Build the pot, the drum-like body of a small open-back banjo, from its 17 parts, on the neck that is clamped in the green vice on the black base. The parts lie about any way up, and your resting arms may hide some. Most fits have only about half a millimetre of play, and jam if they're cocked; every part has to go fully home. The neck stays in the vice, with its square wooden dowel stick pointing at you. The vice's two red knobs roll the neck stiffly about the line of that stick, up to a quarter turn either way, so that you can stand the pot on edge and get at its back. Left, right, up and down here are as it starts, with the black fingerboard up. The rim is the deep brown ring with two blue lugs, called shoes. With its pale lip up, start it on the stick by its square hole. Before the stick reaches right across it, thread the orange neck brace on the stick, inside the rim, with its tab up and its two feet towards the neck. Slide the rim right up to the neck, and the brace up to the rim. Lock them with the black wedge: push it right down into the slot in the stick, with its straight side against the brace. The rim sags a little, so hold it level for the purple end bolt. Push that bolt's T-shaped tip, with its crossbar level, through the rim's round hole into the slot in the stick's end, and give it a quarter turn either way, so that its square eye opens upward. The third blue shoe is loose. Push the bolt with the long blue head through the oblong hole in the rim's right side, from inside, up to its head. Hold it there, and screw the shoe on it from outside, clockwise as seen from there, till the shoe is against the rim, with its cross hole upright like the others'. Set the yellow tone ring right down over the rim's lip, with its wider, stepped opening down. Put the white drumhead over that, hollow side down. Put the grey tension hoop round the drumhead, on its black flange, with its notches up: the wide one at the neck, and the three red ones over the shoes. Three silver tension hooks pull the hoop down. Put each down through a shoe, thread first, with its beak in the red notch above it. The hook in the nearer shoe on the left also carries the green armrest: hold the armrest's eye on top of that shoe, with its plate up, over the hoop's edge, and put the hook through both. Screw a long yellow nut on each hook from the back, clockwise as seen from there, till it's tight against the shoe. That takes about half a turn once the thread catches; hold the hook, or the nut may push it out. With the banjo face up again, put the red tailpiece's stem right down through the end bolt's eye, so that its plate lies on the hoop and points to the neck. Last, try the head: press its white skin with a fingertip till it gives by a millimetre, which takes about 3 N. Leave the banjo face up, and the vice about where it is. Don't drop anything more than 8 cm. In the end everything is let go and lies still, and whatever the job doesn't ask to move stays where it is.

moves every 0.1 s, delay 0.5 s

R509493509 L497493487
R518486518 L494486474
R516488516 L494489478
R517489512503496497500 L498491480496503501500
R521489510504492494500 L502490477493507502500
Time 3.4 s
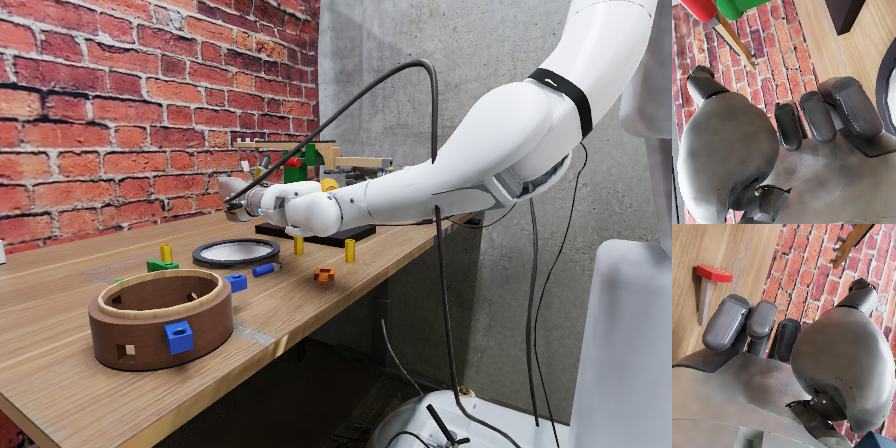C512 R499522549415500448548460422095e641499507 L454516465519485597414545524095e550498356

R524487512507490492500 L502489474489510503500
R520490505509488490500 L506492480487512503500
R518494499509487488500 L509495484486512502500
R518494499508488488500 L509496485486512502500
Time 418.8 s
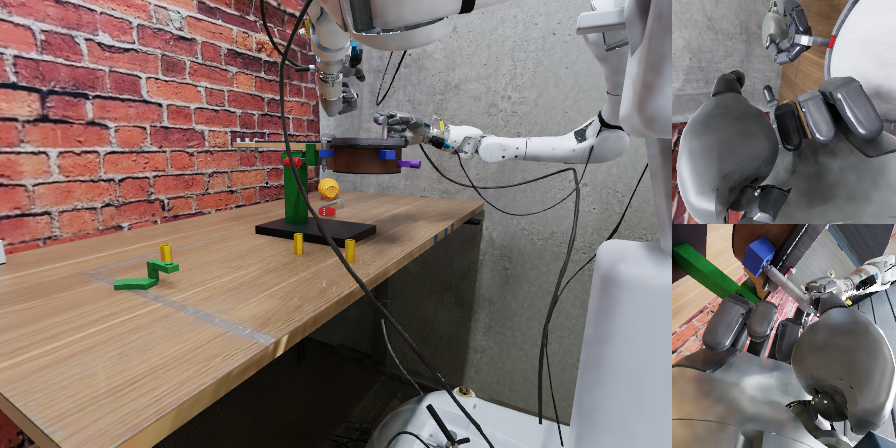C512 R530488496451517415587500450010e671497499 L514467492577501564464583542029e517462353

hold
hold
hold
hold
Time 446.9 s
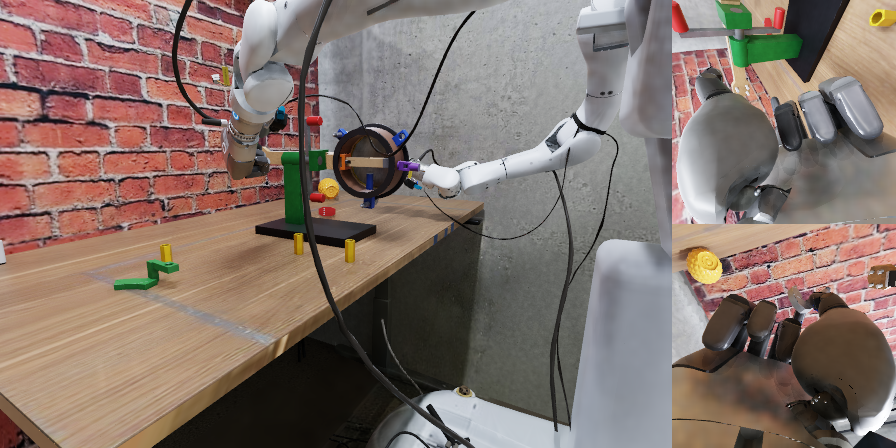C512 R519519555411544510515550415010e658498506 L464502455549520585440578517076e529459331

R517491478506491503493e513497498 L494504492496504510500e502503499
R517490477505490503493e512498496 L495505492495505510500e502504500
R520490476505489503493 L494505492495505510500
R519492480505490502493 L495504493495504509500
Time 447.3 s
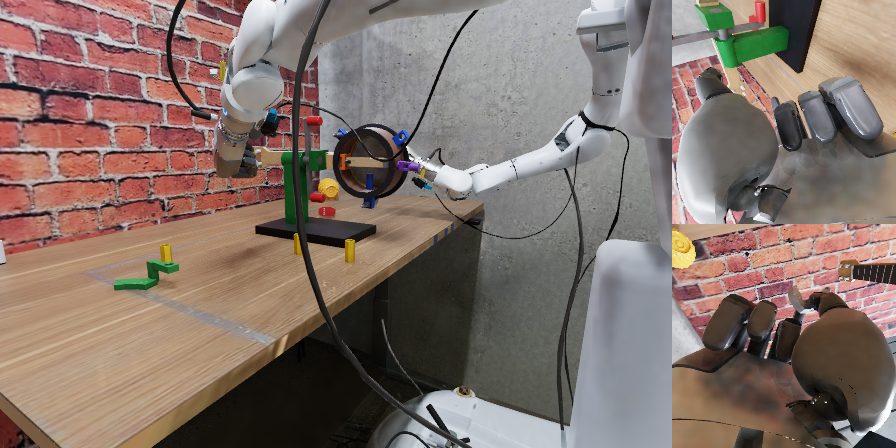C512 R525514546408538501523558422010e663496506 L462505451551532580430569517076e530459331

R518491480505490502493 L495504493495505510500
R519489476506489502493e510497498 L495505492494506511500
R517490478505490502493e508500494 L495504493494505509500
R518489480504490503493 L495505492494504509500e501504500
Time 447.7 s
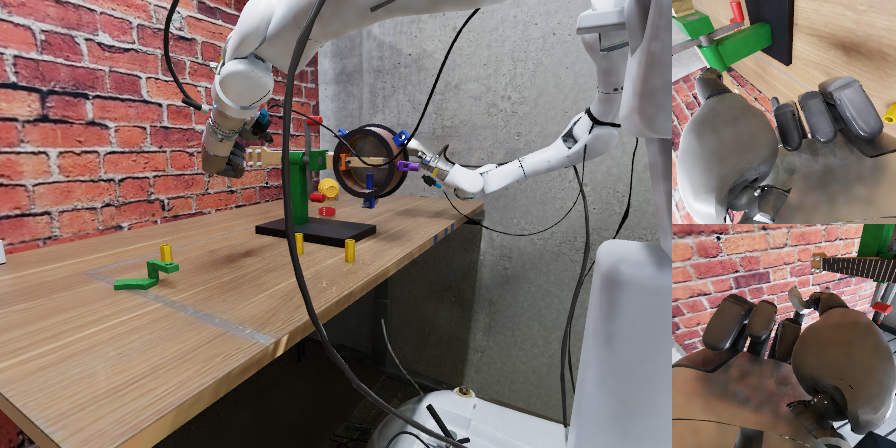C512 R532510535406534490531566431010e668494507 L459506448550546574421559517076e530459330

R519488476504489503493 L494504492494505510500e502505500
R517490479504490502493e506498499 L496504493495505508500
R516490477504489501493e505501496 L496505493494505509500
R517488476505488502493 L495505492492505510500
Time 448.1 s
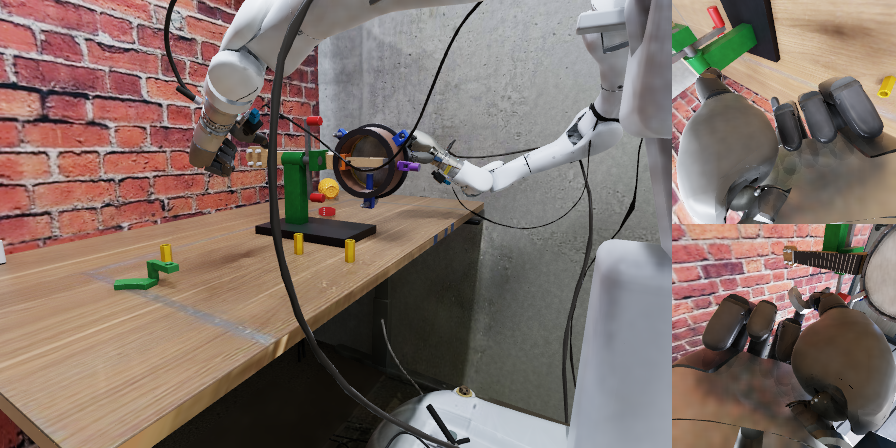C512 R539506525408532478539572442010e672491509 L456508445547559566414548518076e530458330

R516489479505490502493 L495504493493505509500
R514489476504490502493 L496503494494505508500e501504501
R514489471504488502493e501504495 L496505492493506509500e501505501
R512489472504489502493e499507492 L496504493494505508500
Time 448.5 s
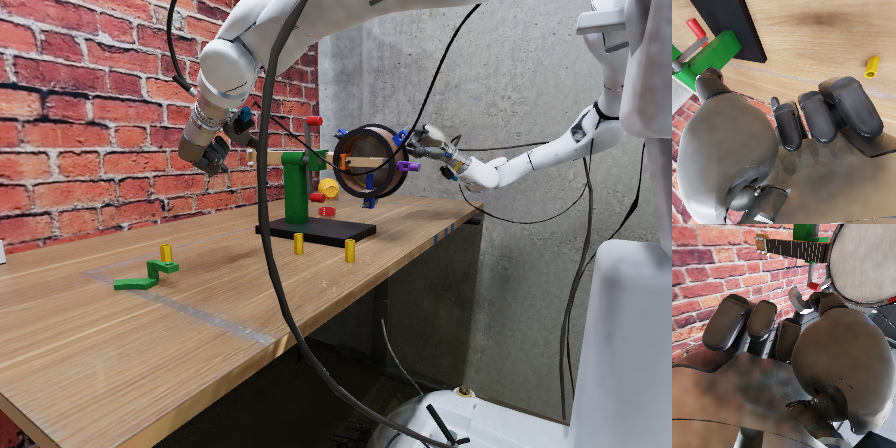C512 R546502515411530466544576453010e674489509 L454510441543570557410538520076e530458330

R500492476502494502493 L495505492492505509500
R491495474502497501493 L493507489489507511500
R493499481 L493506488488508512500
R498498493e499507492 L493506488488507512500
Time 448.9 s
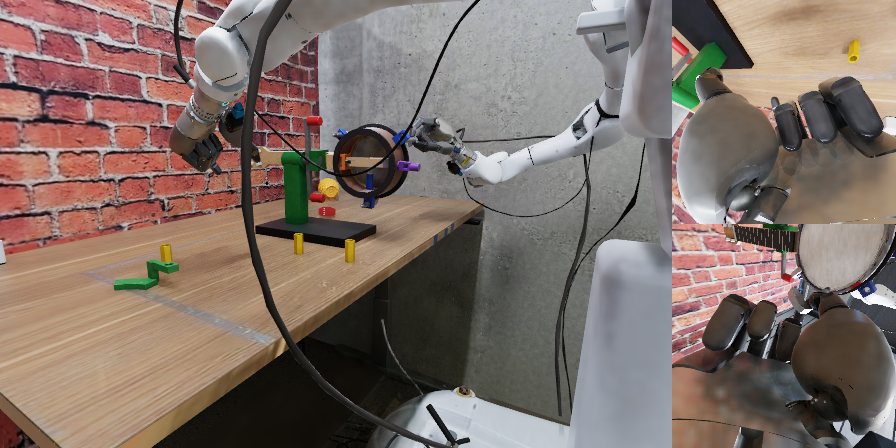C512 R552498505417531454549580465010e675488509 L451512437536581546407528523076e530457330

Re499506492 L493507488487507512500e501503501
L494507489487508512500e501506502
L494506490488507511500
L494508488487507510500
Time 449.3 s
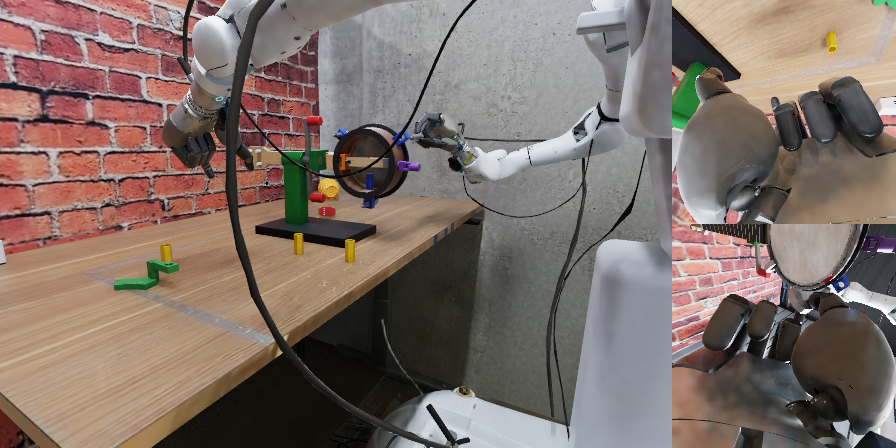C512 R552496495421531448550582472010e675491506 L448514433526591532406517528076e529456330

L494508489487507510500
L493508488486507510500
L493509487485506510500
L493509487486506510500e500506503
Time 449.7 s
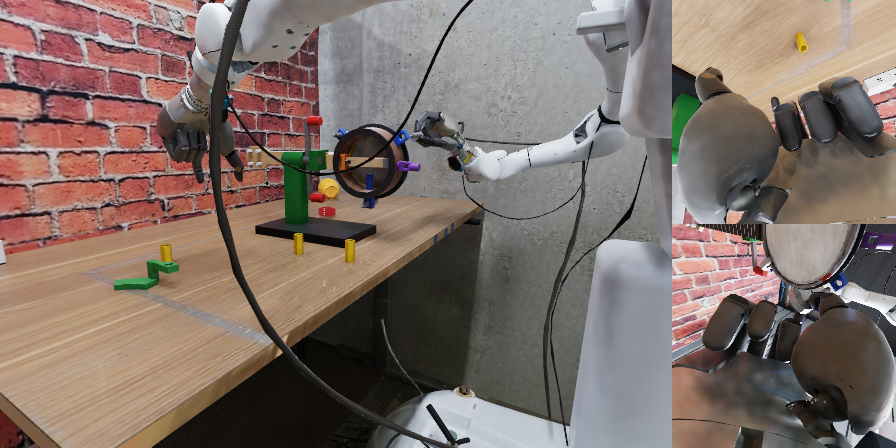C512 R552495493421531448550582472010e674493505 L444517427511599511406507535076e529456330

L493511486485506509500e500508503
L493513486485506508500
L492517484485505508500
L492517484486504507500
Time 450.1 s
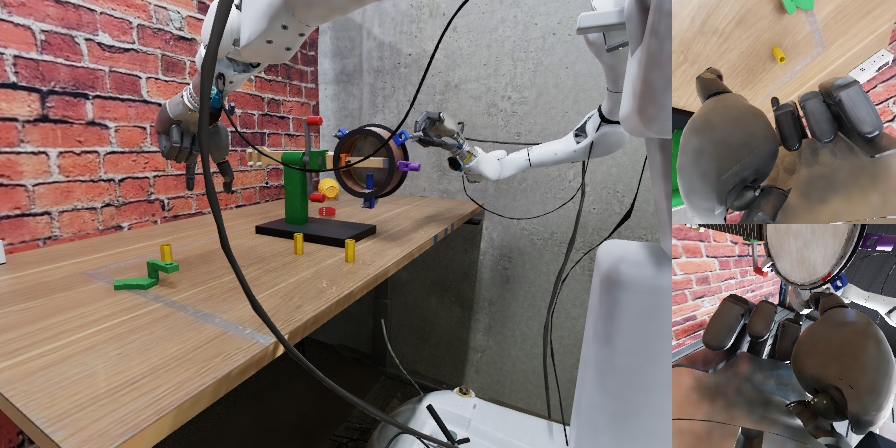C512 R552495494421531448550582472010e674493505 L440520421496600491409500542076e528456331

L496514489491503504500
L498513494495502502500
L497513495497501501500e502510503
L498513495e503511503
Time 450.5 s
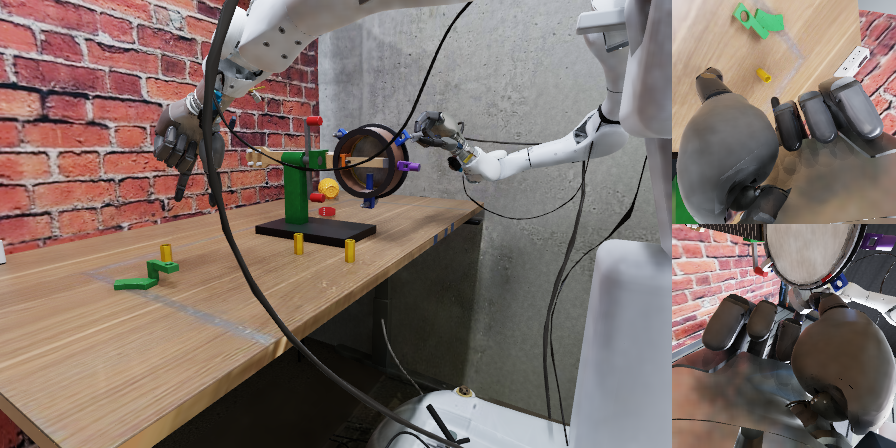C512 R552495494421531448550582472010e674493505 L436524414481594470413498549076e528457332

L499512495499501500500
L499510496
Re500503496 L500509498
Re500503496 L501510497499501500500
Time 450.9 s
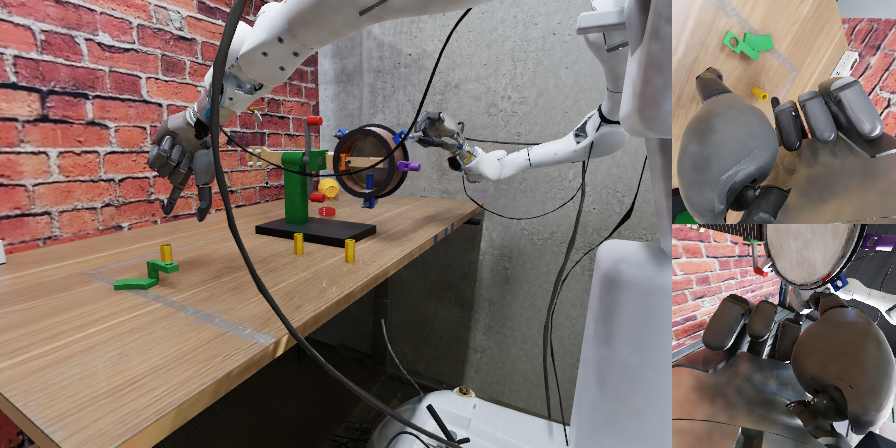C512 R552495494421531448550582472010e674493505 L433528409474588460415499552076e527458333

L501510497
L501510497
L502508499
L503506500
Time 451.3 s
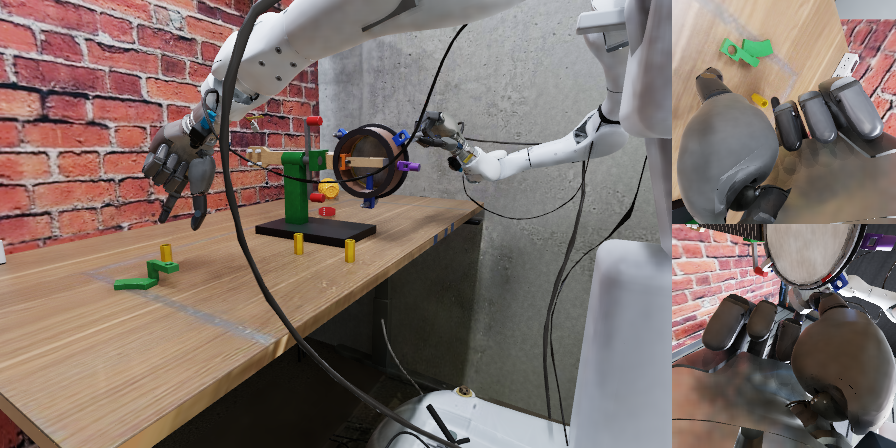C512 R552495494421531448550582473010e674493504 L432532407473587459415498553076e528461334

L503504501
L503504501
L503504501
L503503501
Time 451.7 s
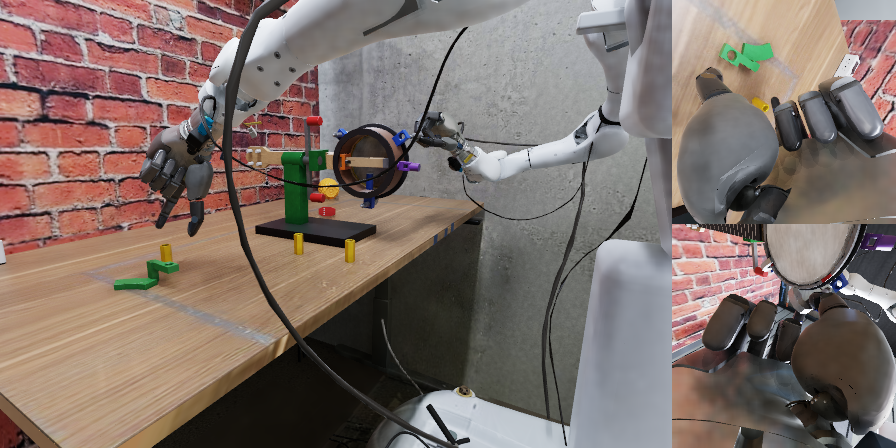C512 R552495494421531448550582472010e674493504 L431534406472586458415498553076e528461334

L503503501
L503503501
L500515497
L498523493499500499500
L500524491
L500519493
L499516495
L499516495
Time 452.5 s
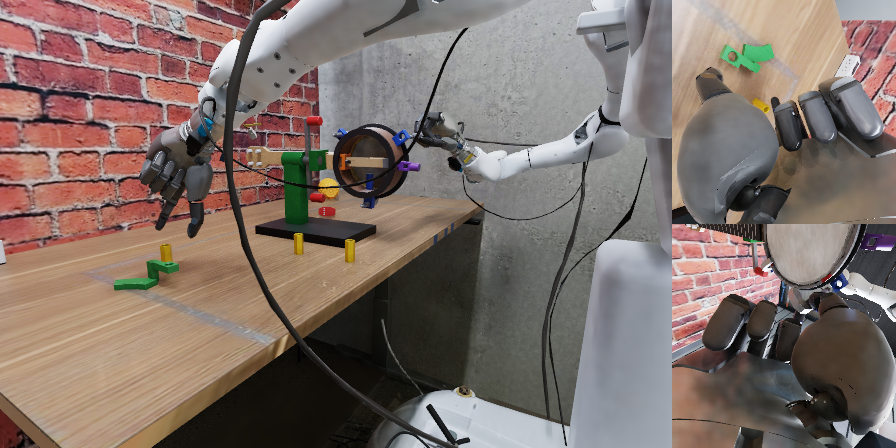C512 R552495494421531448550582472010e674493504 L431534406472586459415498553076e528462334

L500514496
L501508498
L501507499
L501508499
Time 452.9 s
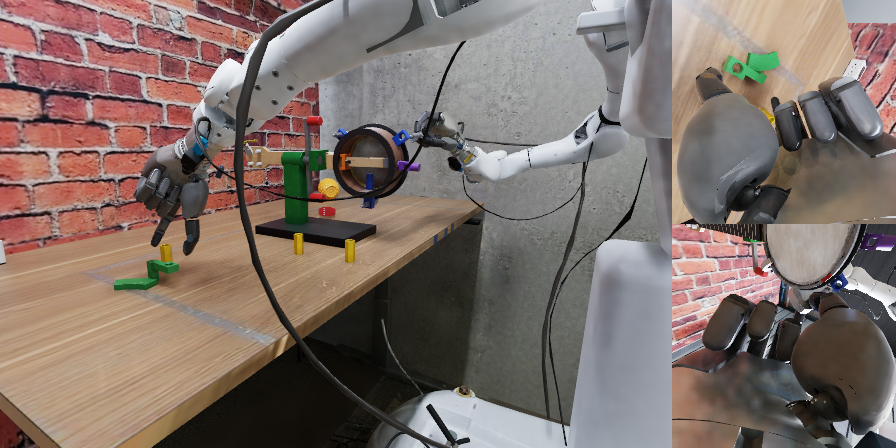C512 R552495494421531448550582472010e674493504 L429541403472586458415499553076e528464335

L501510498500501499500
L501510497
L501509497
L501505499
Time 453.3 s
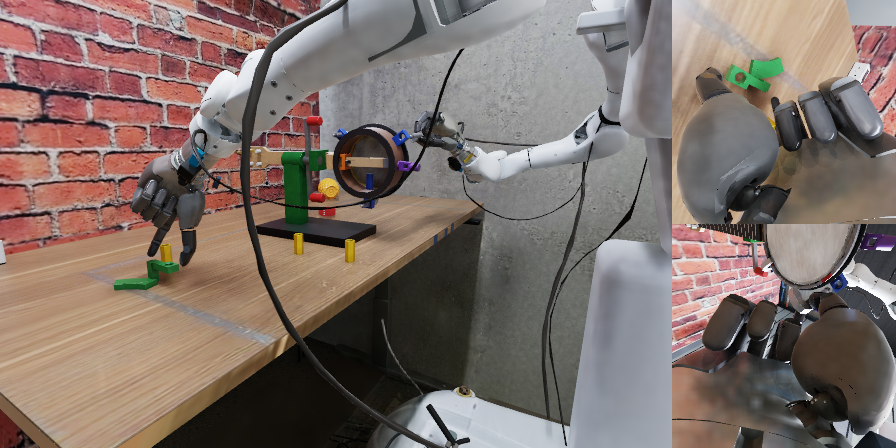C512 R552495494421531448550582472010e674493504 L428545401472586457415499553076e529465336

L502503501
L502503501
L502503501
L502502501
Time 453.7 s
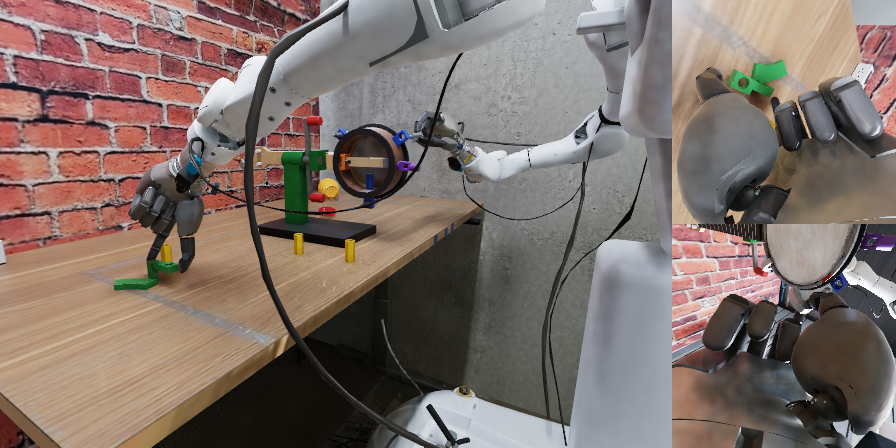C512 R552495494421531448550582472010e674493504 L428548400473586458416499554076e529466336

L502502502
L502502502
L502502501
L502502501
L502502502
L502503502500502500500
L501503502
L501503501
hold
L501500502
L501500502
hold
